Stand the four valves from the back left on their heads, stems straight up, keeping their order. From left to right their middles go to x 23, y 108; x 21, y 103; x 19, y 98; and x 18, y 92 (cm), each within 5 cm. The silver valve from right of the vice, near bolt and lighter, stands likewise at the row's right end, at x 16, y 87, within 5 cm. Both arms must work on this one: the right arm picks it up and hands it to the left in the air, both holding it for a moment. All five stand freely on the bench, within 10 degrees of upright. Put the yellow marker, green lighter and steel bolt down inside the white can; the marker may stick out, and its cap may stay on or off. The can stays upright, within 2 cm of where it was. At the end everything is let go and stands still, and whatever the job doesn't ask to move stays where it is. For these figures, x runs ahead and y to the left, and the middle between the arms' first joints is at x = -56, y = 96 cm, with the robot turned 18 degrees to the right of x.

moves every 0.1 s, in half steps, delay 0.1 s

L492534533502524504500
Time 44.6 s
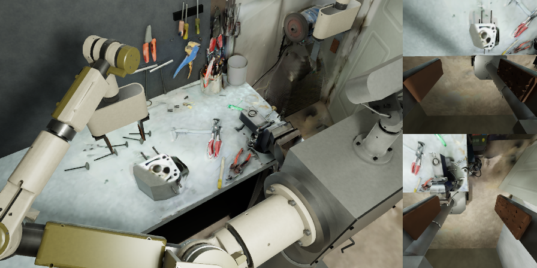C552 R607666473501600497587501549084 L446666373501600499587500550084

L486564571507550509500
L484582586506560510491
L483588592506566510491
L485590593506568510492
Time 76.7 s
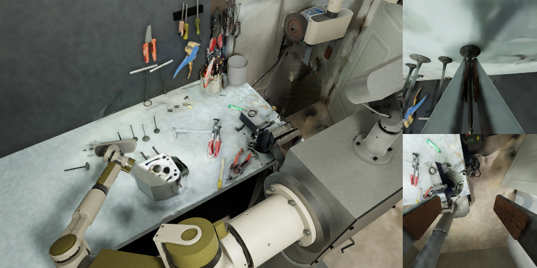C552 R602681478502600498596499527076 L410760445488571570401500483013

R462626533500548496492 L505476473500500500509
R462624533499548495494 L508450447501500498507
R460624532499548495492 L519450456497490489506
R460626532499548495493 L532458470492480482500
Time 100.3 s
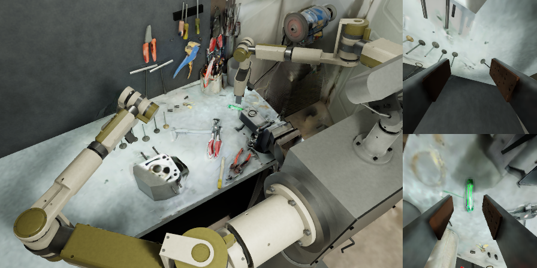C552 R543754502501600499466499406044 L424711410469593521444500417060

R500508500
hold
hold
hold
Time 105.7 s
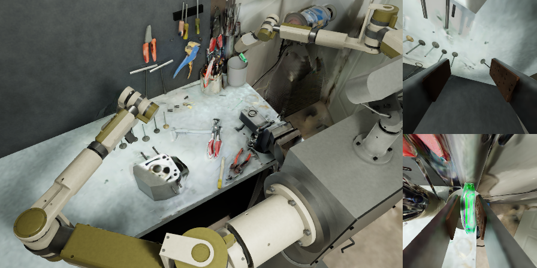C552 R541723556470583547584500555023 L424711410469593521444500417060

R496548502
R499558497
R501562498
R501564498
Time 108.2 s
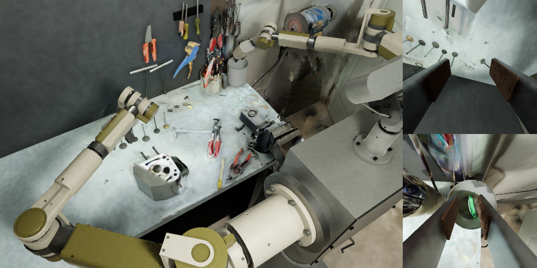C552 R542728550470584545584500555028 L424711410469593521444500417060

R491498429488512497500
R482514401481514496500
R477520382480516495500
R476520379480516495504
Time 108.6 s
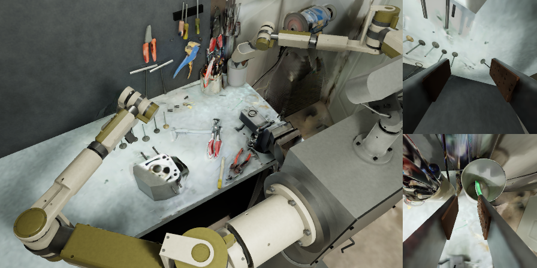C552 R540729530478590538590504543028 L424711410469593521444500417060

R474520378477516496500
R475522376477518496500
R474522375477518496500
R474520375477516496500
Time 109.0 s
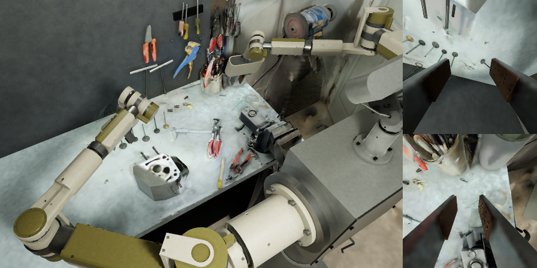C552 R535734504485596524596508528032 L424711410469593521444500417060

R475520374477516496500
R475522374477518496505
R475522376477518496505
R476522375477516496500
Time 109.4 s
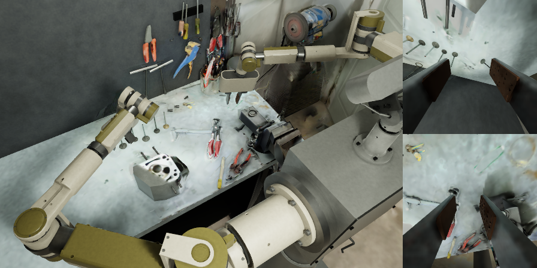C552 R529738477491599508599508513036 L424711410469593521444500417060

R476522375477516496500
R475522374477518496500
R475522374478518494500
R476520375478516494506
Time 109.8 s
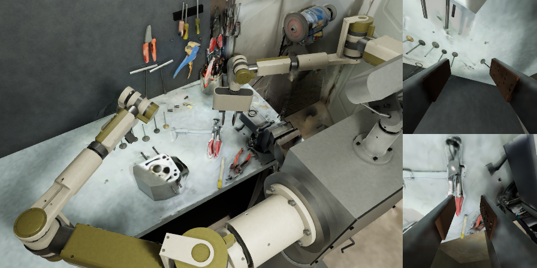C552 R524743449494599492600505498036 L424711410469593521444500417060

R477520373477516496506
R480522381477518496500
R480522388479516497500
R487530427488508497500
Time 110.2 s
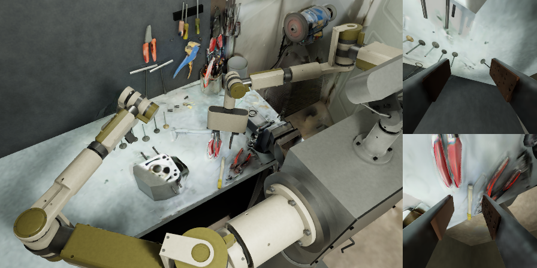C552 R519748424495597476599501483042 L424711410469593521444500417060

R494538466495502497500
R499530486
R500518493
R501508498
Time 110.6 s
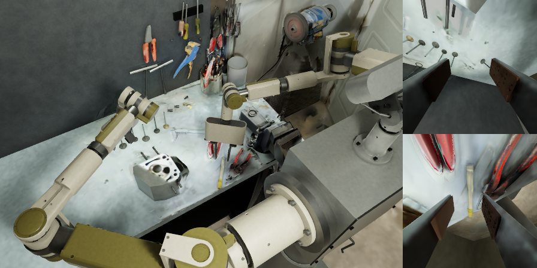C552 R519754419496596473598499482042 L424711410469593521444500417060

hold
hold
hold
R505510508500498500487
R510520515500498500487
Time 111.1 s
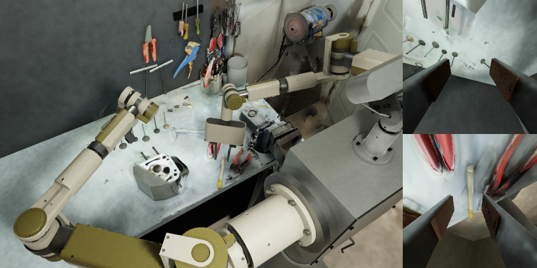C552 R519755419496596473599499484034 L424711410469593521444500417060

R508532510500498500491
R505540503500498500494
R503542495
R501542491
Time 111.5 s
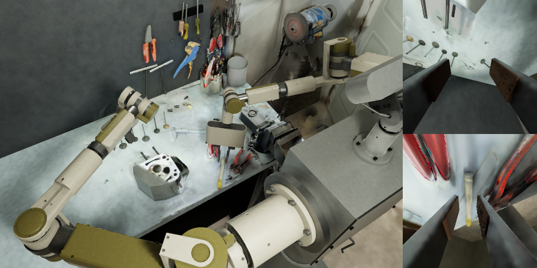C552 R520763421496596473599499484026 L424711410469593521444500417060

R500528493
R502516497
R501506498500500500474
R500502500500500500474
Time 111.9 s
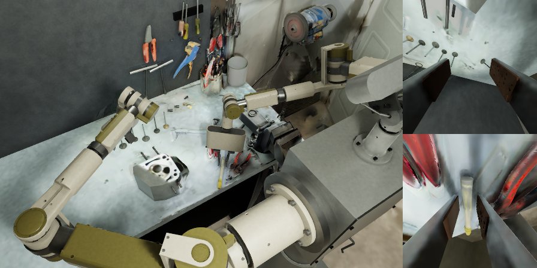C552 R520767420497596473599499484014 L424711410469593521444500417060

R500502500500500500486
R500500500500500500486
R500500500500500500486
hold
R501462503502500501506
R502422504
R508414533510494503500
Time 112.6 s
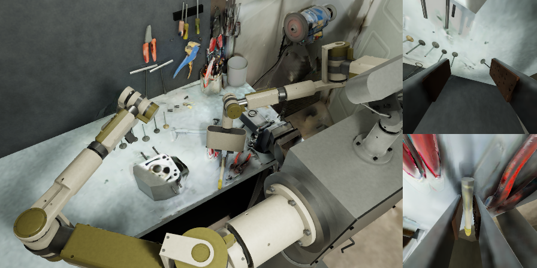C552 R520759418496596473599499485015 L424711410469593521444500417060

R518420560519490504500
R527422583525488505500
R532424603530484508500
R536426609533482508500
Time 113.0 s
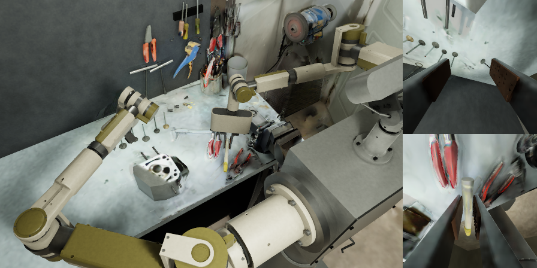C552 R526743435494599490600506495015 L424711410469593521444500417060

R539430611534484506500
R538434613534484509500
R540436614534482509500
R541440615534482506500
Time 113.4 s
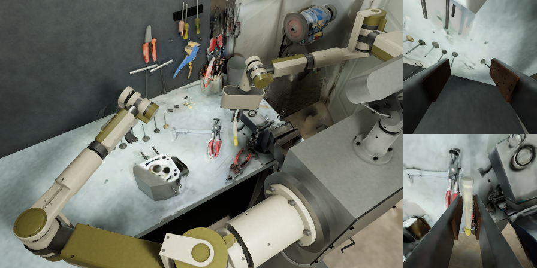C552 R534729459488598514599510512015 L424711410469593521444500417060

R541442615534484509500
R532456588526488506500
R525470564519492504500
R525468568520490505500
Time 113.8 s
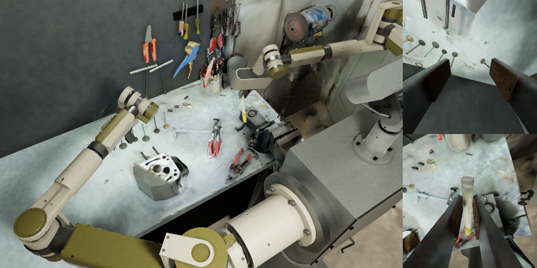C552 R540719478481593533596511524015 L424711410469593521444500417060

R530464578523488504500
R538458597529486506500
R542454613535482507500
R546458620537482508500
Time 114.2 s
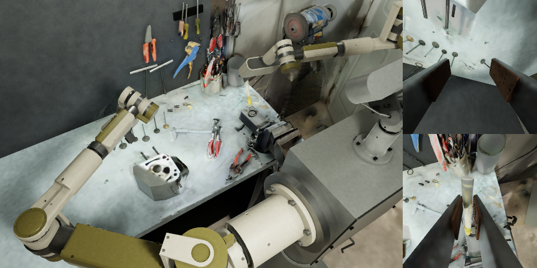C552 R546708499471582550592509539015 L424711410469593521444500417060

R547462621535484507500
R550470620535484507500
R549476617534482509500
R528492591521490503500
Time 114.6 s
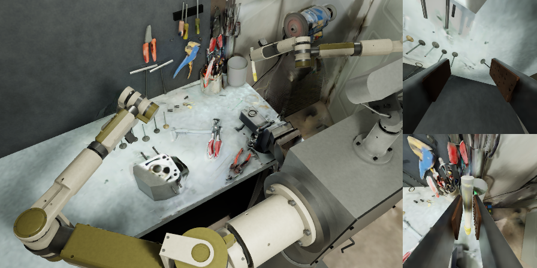C552 R554701524457563564584502554015 L424711410469593521444500417060

R505504563509498501500
R491504534
R492504518
R493502508
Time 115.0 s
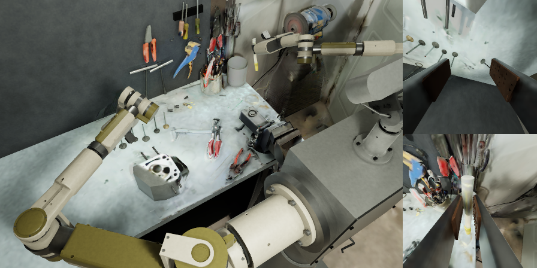C552 R556701534457560567584500554015 L424711410469593521444500417060

hold
hold
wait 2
R482500534
R467498569
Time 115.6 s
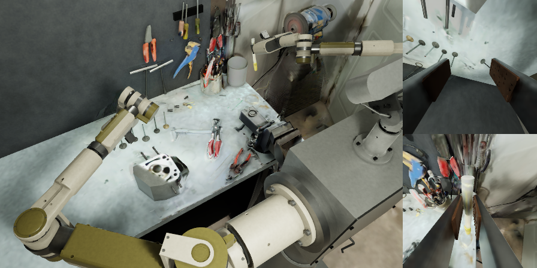C552 R554703537457561567584500555015 L424711410469593521444500417060

R459498581
R455498580
R460500572
R461502565
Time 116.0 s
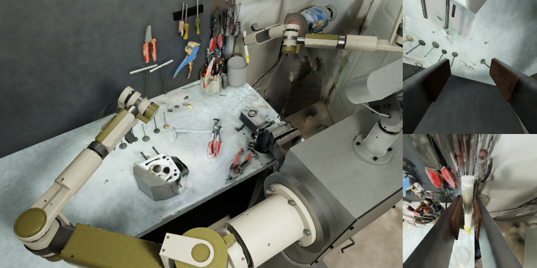C552 R546703554457561567584500555014 L424711410469593521444500417060

R477526540
R491548511
R499570502
R500584500
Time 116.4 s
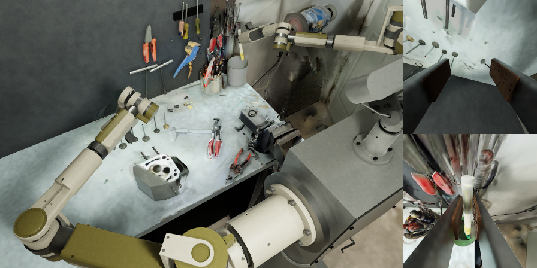C552 R542710560456560567584500555014 L424711410469593521444500417060

R499590497
R502590497
R502576497
R501560498
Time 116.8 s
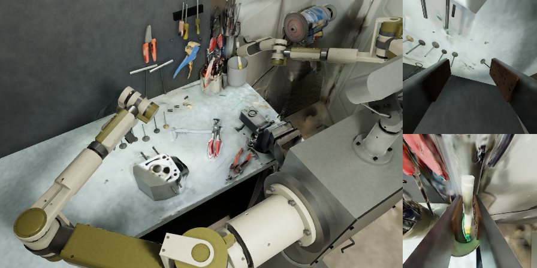C552 R543729560457560567584500555014 L424711410469593521444500417060

R499540497
R501524498
R500510500
hold
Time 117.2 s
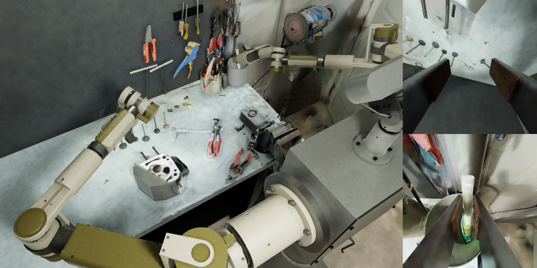C552 R543734560457560567584500555014 L424711410469593521444500417060

hold
hold
R500500500500500500514
R500500500500500500506
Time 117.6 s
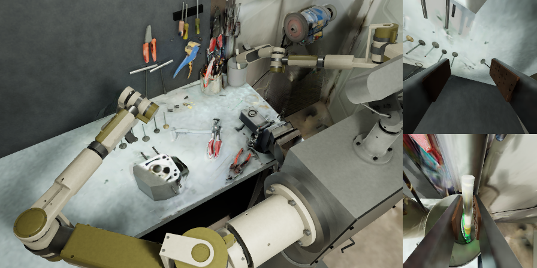C552 R543734560457560567584500555023 L424711410469593521444500417060

hold
hold
hold
hold
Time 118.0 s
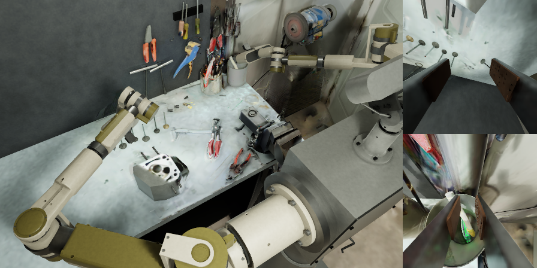C552 R543734560457560567584500555021 L424711410469593521444500417060

hold
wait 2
R513482482
R527466462
R538448451493500496513
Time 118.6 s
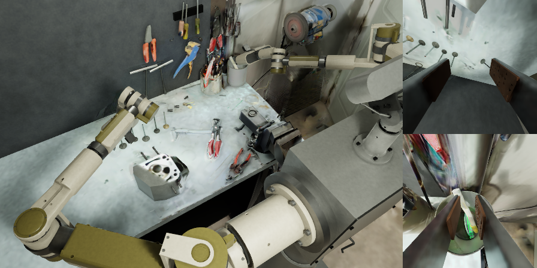C552 R544731555456561566583500555021 L424711410469593521444500417060

R549438445486500489513
R547422432480500486518
R553416429474500485514
R550418434476500486515
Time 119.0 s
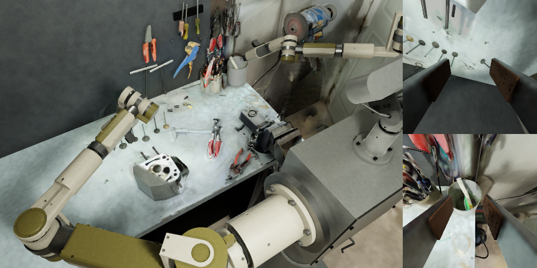C552 R555717539464575555583500555048 L424711410469593521444500417060

R547420444480500486512
R523454469488500493500
R502482497
hold
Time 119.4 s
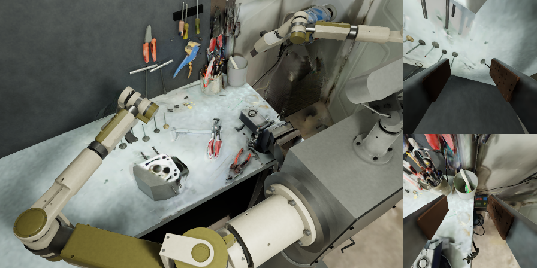C552 R560707532468582548583500555060 L424711410469593521444500417060

hold
hold
R484518519498500499500
R471536537495500497500
R468542542492500493500
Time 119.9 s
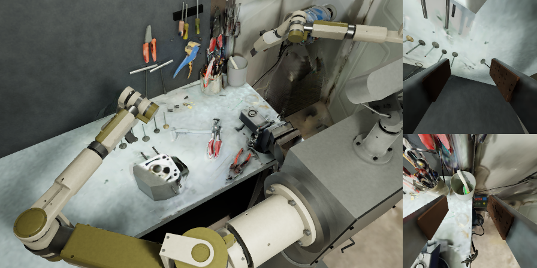C552 R559710537470583546584500555060 L424711410469593521444500417060

R464540541492500493500
R462536540493500496500
R464536541493500496500
R468534546493500496500
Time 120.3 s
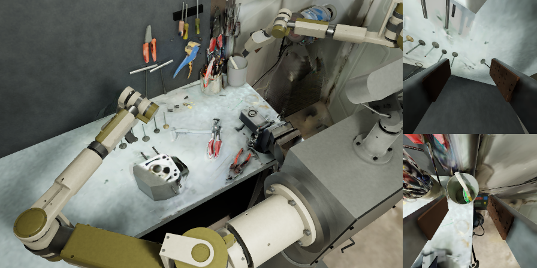C552 R552718547474587542584499555060 L424711410469593521444500417060

R464532541493500496500
R466528542493502496506
R465524540492500498506
R480514523
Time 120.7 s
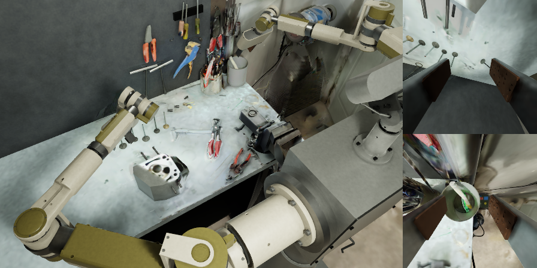C552 R547725557476590537583500555065 L424711410469593521444500417060

R488502500
hold
hold
hold
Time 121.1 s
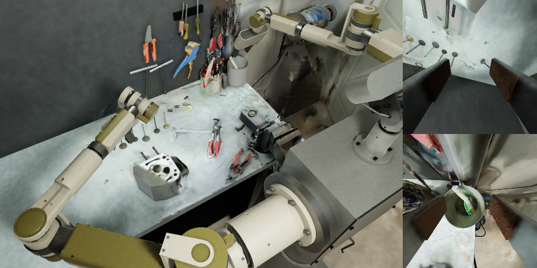C552 R544726557476590536583501555065 L424711410469593521444500417060

hold
hold
hold
hold
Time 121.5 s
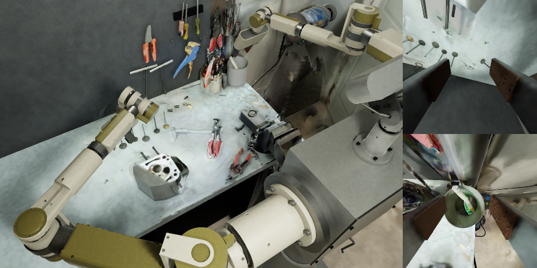C552 R544726557476590536583501555065 L424711410469593521444500417060

hold
hold
hold
hold
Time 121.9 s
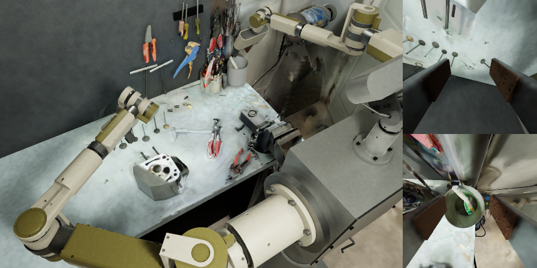C552 R544726557476590536583501555065 L424711410469593521444500417060

hold
hold
hold
hold
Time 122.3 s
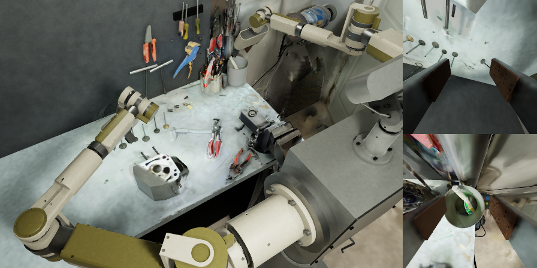C552 R544726557476590536583501555065 L424711410469593521444500417060

done
